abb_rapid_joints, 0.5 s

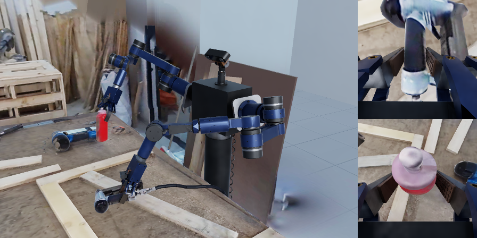R joints 25 16 -105 93 70 39, 540 -301 245, 56 13 -82, 23 -97 0, 62. L joints -5 54 -58 83 -57 158, 693 212 86, 44 -16 -88, -31 -95 2, 37. Torso joints 30. Base. Camera 1171 1264 841, -55 -76 -34, -81 59 0
T_ROB_R: MoveAbsJ [25.0,15.6,-105.0,93.4,70.3,39.4], vmax, fine, tool0;
T_ROB_R: g_MoveTo 61.9;
T_ROB_L: MoveAbsJ [-4.7,54.3,-58.2,83.4,-57.3,158.0], vmax, fine, tool0;
T_ROB_L: g_MoveTo 36.7;
Set_torso [30.2];
Set_base [0.0,0.0,0.0];

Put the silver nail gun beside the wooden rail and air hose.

T_ROB_R: g_MoveTo 37.3;
T_ROB_L: MoveAbsJ [-3.2,61.5,-48.4,81.1,-56.6,161.6], vmax, fine, tool0;
T_ROB_L: g_MoveTo 14.9;
Set_base [0.1,0.0,0.0];
